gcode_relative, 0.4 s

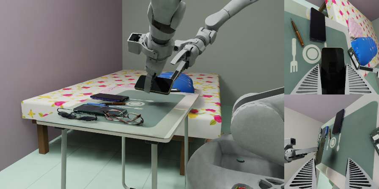R 446 -115 107, 27 85 -46, 17 -51 -84, 85. L 482 66 85, 33 -67 -66, -13 -73 67, 67. Camera 187 941 235, 35 -92 -21, -93 -36 1

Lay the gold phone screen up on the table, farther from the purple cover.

T1 G91 G1 X0.9 Y-24.8 Z-6.6 A-11.7 B-2.7 C2.9 S85.7
T2 G91 G1 X-6.6 Y13.4 Z-14.2 A16.5 B-1.7 C-2.4 S55.4
